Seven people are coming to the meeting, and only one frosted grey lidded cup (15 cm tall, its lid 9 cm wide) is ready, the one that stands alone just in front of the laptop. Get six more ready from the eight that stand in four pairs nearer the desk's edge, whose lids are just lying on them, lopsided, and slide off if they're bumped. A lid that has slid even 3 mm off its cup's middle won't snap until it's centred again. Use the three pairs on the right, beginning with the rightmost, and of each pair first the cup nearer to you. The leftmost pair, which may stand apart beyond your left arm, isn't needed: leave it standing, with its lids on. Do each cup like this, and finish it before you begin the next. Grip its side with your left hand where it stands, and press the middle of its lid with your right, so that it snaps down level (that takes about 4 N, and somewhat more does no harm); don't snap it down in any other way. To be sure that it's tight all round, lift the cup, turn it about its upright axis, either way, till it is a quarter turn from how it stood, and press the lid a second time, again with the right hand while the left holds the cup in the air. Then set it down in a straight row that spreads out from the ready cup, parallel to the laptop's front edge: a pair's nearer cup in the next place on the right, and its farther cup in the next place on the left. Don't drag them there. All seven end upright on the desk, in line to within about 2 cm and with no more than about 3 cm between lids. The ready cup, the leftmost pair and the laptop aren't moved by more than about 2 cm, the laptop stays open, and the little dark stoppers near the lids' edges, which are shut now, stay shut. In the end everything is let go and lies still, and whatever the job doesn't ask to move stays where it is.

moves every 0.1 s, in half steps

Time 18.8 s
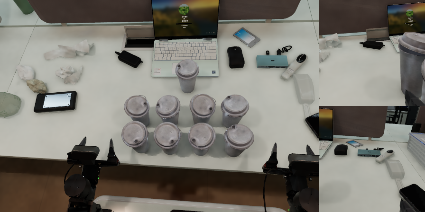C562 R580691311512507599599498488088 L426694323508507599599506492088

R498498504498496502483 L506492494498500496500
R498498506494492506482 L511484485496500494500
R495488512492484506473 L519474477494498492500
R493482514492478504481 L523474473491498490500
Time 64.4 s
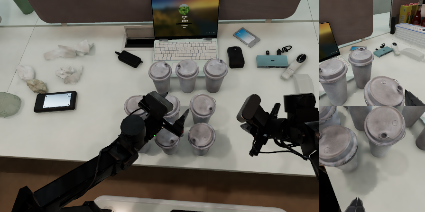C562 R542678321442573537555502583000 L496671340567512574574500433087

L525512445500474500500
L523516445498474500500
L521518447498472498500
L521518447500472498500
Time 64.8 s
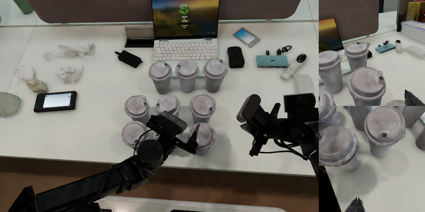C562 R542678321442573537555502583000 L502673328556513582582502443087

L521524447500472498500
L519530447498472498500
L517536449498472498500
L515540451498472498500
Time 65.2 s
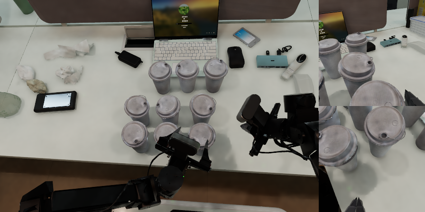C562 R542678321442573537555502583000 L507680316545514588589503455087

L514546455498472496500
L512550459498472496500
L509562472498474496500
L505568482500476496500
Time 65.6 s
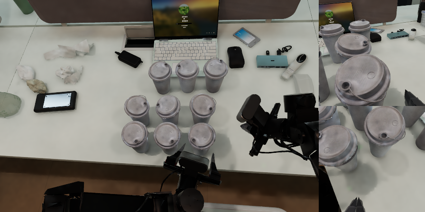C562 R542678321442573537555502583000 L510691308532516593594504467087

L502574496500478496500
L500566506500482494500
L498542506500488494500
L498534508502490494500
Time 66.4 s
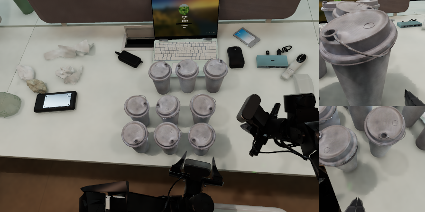C562 R542678321442573537555502583000 L511708310523516596597502476087

L496516502502494500500
L496516502502494498500
L496518502502494498500
L494518500502494498500
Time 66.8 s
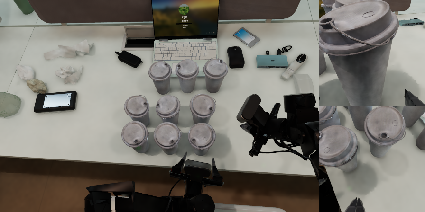C562 R542678321442573537555502583000 L511710310523516596597502477087

L494518500504494500500
L494518502504494500500
L494514500
L494508500
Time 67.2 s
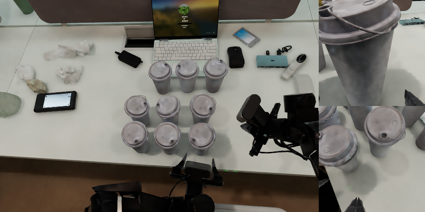C562 R542678321442573537555502583000 L511713310522515596597501478087

L494506500
L494506500
L494504500
L494504500
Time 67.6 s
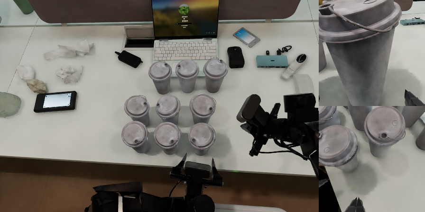C562 R542678321442573537555502583000 L511713310521514597598502479087

L494504502
L498502500
hold
hold
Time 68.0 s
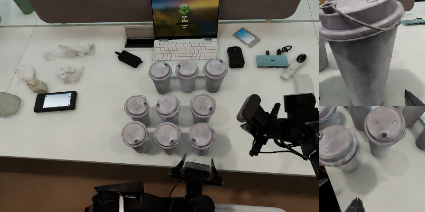C562 R542678321442573537555502583000 L511713310520514597598502480087

hold
hold
R492500502 L503504512
R484500503498500498500 L505506524
R474502503 L512508539
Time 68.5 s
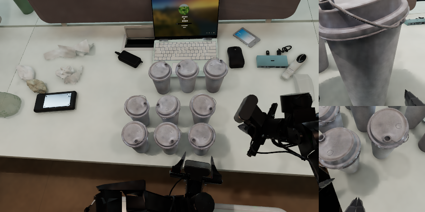C562 R540678321441573536554502584000 L511714313519514597598502481088

R472504505498504496500 L517508547
R464504508498504496500 L517506549
R462506508498504494500 L516504545
R458506510498504494500 L514502531
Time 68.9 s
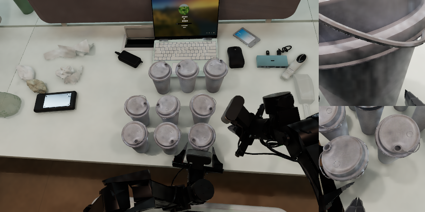C562 R532679321443575534553503584000 L513716322518514597598502481088

R456504510498506494500 L511502519
R452508511498506494500 L508500508500504498494
R452508511498506494500 L508500504500504498494
R457510512500506494500 L506498502500502498489
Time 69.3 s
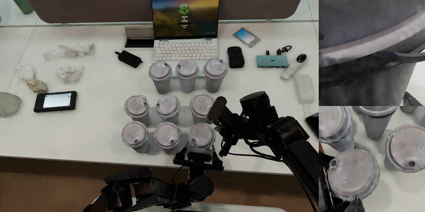C562 R522681321446578532554503584000 L513716323519514597598502480081

R459512512500504494500 L504498502500502498492
R462516510500504496500 L504498502500502500490
R464518510500504496500 L504500502498502500494
R472520509500506496500 L502500502498502500491
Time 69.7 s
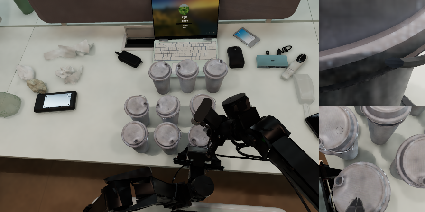C562 R514684322448579531554502584000 L514716323520514597598502480070

R478526509500506496500 L502500502500502500494
R491530511 L502498500500500498481
R498536508 L500498500500500498482
R502536508 L500500500500500500483
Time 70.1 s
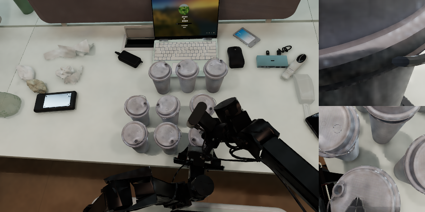C562 R512691322449580531554503584000 L514716323520514597598502479069

R502534508
R502532508
R504538504
R508532500
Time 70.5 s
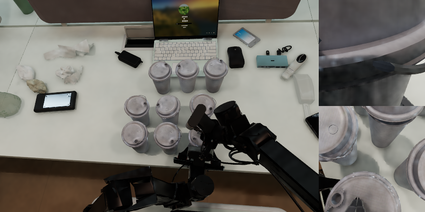C562 R511693323446577533554501584000 L514716323520514597598502479068

R512526499496504494500
R516506495493504490500
R516490495493504490500
R514482495494504492500
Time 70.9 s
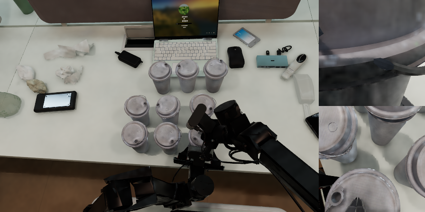C562 R512692322448579532554502584000 L514716323520514597598502479068

R508486500
R510486499
R516486495
R516480495
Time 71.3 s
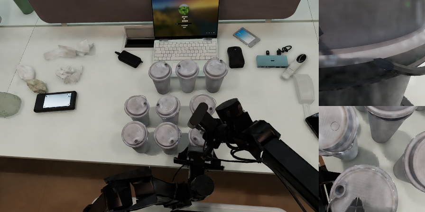C562 R513690321449580531555502584000 L514716323520514597598502479068

R512482497
R510484497
R512486495
R512484495
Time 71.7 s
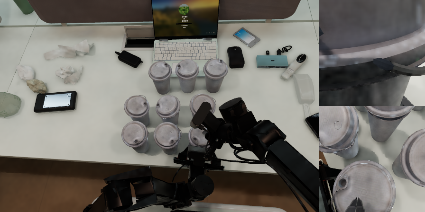C562 R515688320449580532555503583000 L514716323520514597598502479068

R510486497
R506492500
R504496502
R502496504
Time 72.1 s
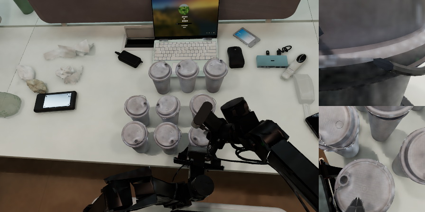C562 R515686320449580532555503583000 L514716323520514597598502479068

R502498502
R502498502
R504498502
hold
hold
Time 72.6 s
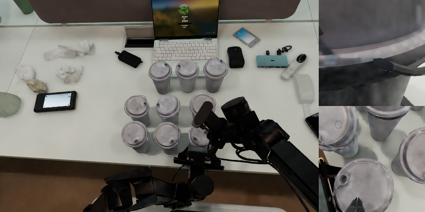C562 R516686320449580532555502583000 L514716323520514597598502479068

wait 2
R500482502 L500488500
R500466500 L500478500
R502458506 L512466495500508500490
R508460508500502498500 L524462491498516502490
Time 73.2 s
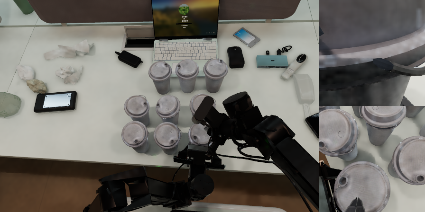C562 R516679321448579533555501583000 L515712323522514597598501478068

R513458511498504500500 L539458488498528502490
R515456515498504500500 L549456487498534504490
R519456521498506502500 L556452491498540504490
R519456521500506504500 L556450495498546504490
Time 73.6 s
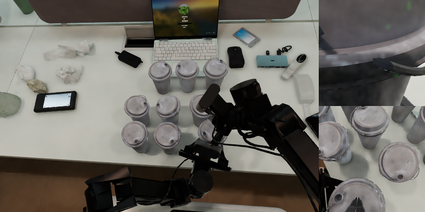C562 R519669325449578537559500581000 L523703322541515590591501458068

R521456525500506504500 L554448501498548504490
R521456527500504504500 L552448505498548504490
R524458531500506504500 L549448511498550504490
R524458531500506504500 L545448516498550504490
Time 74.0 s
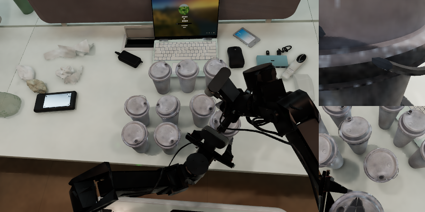C562 R524659332449576541563500578000 L532692325565517575576500434068

R524460533500506506500 L539452522498550504490
R526464533500506506500 L537452522498550504490
R526468535500508506500 L533458526498552502490
R526468535500508504500 L530460528498552502490
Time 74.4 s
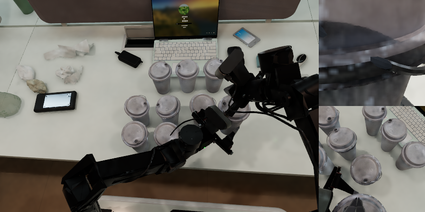C562 R530651339449573546567500574000 L537683332583518553554499416068

R524474535500506504500 L526468531500552502490
R524478533500506506500 L524480531498552502490
R524486533500506506500 L520490531498552502490
R522488531500506506500 L516492531500552500490
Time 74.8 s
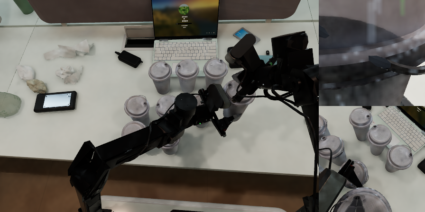C562 R535646346450571550571501570000 L541678341595517527528498404068

R511496519 L511498513500534500490
R509502516500502502500 L509498510498534500490
R509504518500502504500 L511496511500536500490
R509504520 L505498516500534500490
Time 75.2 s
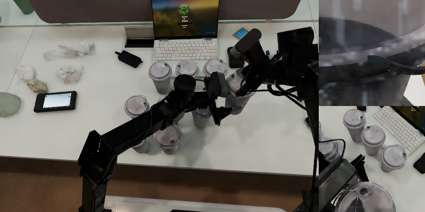C562 R538646349451570552573501568000 L543677346598517508509498400068

R507504518502502504500 L501504512498530500490
R505504516 L504502504498528498490
R505506514502502502500 L502502502498526498490
R503506512 L500502504498524500490
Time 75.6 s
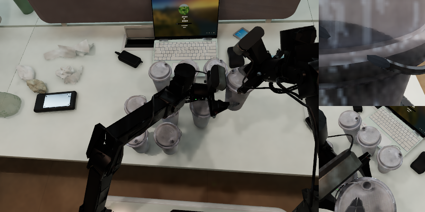C562 R539647351451569553574501567000 L543677350599515494494498400068

R501506510 L500500500498518500490
R503506510500502502500 L500502498498518500490
R503510512 L500502502498520498490
R503512512500502504500 L500502502498522498490
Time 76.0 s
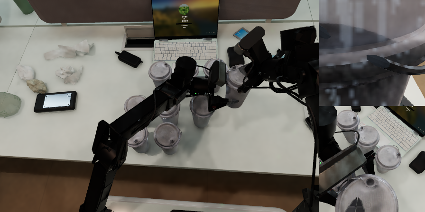C562 R540648352451569553575501566000 L544677352598515485485498401068

R501508510 L498502498498516500490
R498502506 L498502492498510500490
R496496502 L499498490498506500490
L499498490
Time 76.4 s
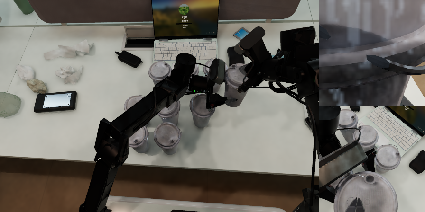C562 R540649353451569554575502566000 L543678352597515482482497402068

L499500490
L499498490
L500498492
L500500496
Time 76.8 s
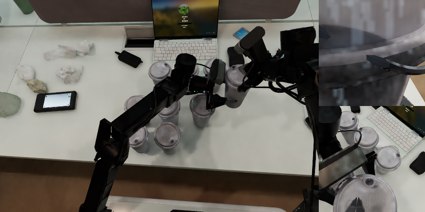C562 R540649353451568554575502566000 L543678352597515480481497402068

hold
hold
hold
R506518504
R512536507
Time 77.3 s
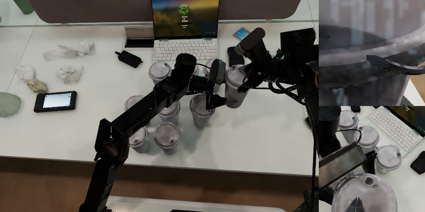C562 R541651353450568553575503566000 L543678351597515480480497402068

R510540507
R502534506
R498526502
R498532500
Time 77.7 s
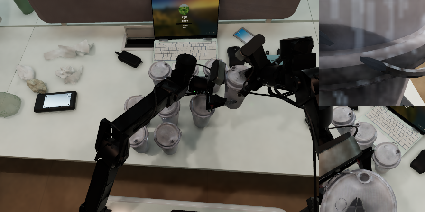C562 R542656354450567555575502566000 L543679351597515480480495402068

R500528500 L500492500
R500524498 L500490498
R500522494494498496500 L502488498
R502520494494500496500 L502488498
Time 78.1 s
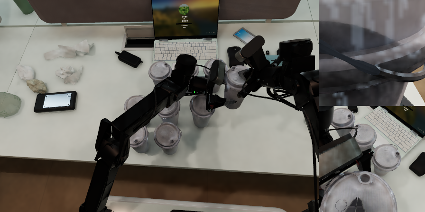C562 R541657354449565557575501566000 L543680352597516480481495402068

R502504494492500496500 L502488498
R502490496492500496500 L500490498
R502470496494500496519 L500492498
R502452498496500496519
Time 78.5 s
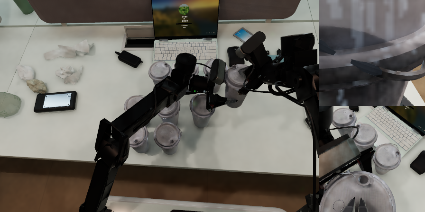C562 R542652354450567554575502566010 L543676351597514479479498402068

R509456489504500502533 L498510502
R517472481510498507521 L498516502
R523490475519498517530 L498514502
R523492477529496522521 L498512504
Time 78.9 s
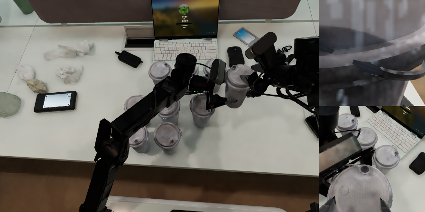C562 R545650350446561558575504566050 L543677351597514479479497402068

R523504477535496526531 L500508504
R523512479540496528521 L500506502
R519524483540496530523 L500504502
R515530487540496530513 L500504500
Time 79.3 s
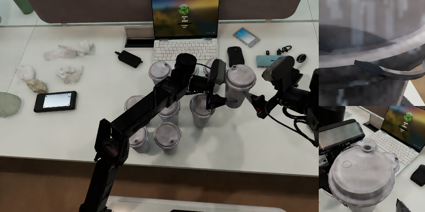C562 R550658344437539567574505567083 L543677351597514480480497402068

R508534494538496528507
R502534498537498526500
R492526508533498520500
R489520515529498516500
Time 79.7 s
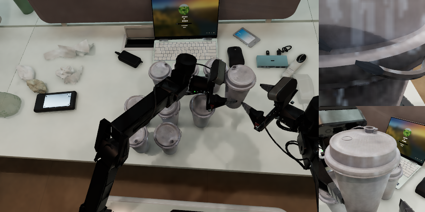C562 R550668344432517571573504569087 L543677351597515480480497402068

R477504527519500509500
R470494534510500505500
R478488531506502502500
R483490527506504500500
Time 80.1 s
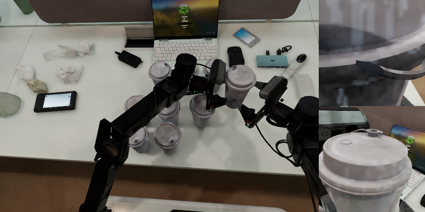C562 R545669348430511571571503570087 L543678351597515480480497402068

R485492525
R487492523
R491492519
R493490516
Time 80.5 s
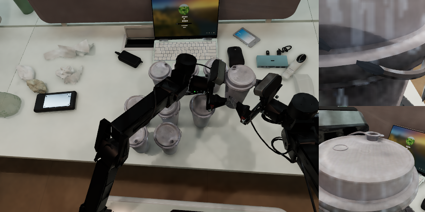C562 R542670351430511571572503570087 L543678351597515480480497402068

R493490516
R491492517
R491492517
R497490512504502500494
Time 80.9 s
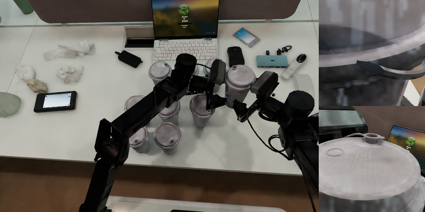C562 R541670353431512571572503570086 L543678351597515480480497402068

R500488508504502500494
R500490506504502500489
R500492506502502500492
R498492504502500502477
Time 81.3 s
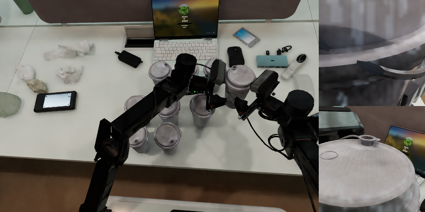C562 R541670354432512572573502568075 L543677351597514480480497402068

R496492502502498502481
R498492502502498502482
R498492500502500500483
R498492500502500500483
R498494500
R500494500
R500494500
R498494500
R500496500
R500496500
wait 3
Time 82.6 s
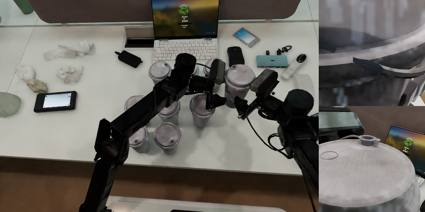C562 R541670354432511572573502569073 L543677351597514480480497402068

L500502500500500500514
L500502500500500500507
L500500500500500500518
R502514500 L496498500498502500512
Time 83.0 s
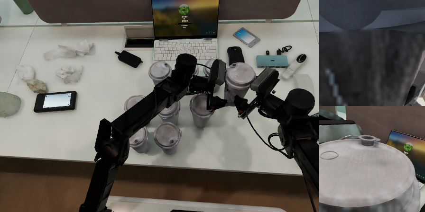C562 R540667354431509572572501569073 L544678351597515481481497402083

R502516502 L484496503498502500508
R502516502 L474494503
R513518509496504500490 L452490509
R523520517498508500490 L438482509
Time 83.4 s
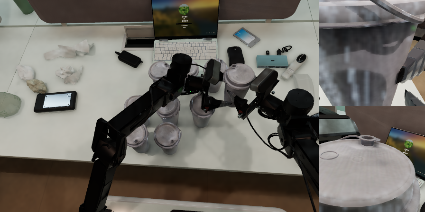C562 R541669355432511572573502569073 L538678353597515480481495402087

R532526532500512500490 L444478501502490498500
R536530544502516500490 L456482492502480500500
R539534552502520500490 L473484483504468500500
R539532556504522500490 L481484479504460500500
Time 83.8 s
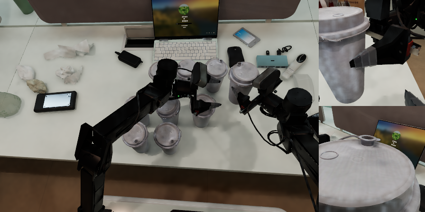C562 R547677362439512578579503561073 L529678350598518494495496400087

R537532560504524500490 L491486474504456500500
R535532560504526500490 L496488470504454498500
R535532560504526500490 L502492468502452498500
R531534558504526500490 L504496466502452498500
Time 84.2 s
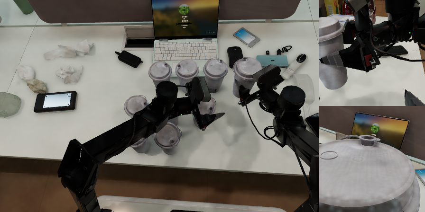C562 R554686373452513587587502548073 L529678342596520522523498403087

R529536559504526500490 L506500466502452498500
R527536559504526502490 L506504466502452498500
R523538559506524502490 L508510466502450496500
R521540557506522500490 L506514466502450496500
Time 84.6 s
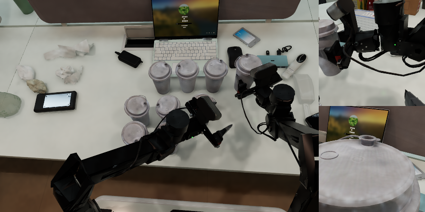C562 R558696384465513593594502535073 L531682333585522548549500413087

R513538549504518500490 L503520472502450494500
R508536544504516500490 L499522476502450494500
R505528526504512502490 L497528482502450494500
R507524512504508502490 L495538484502450496500
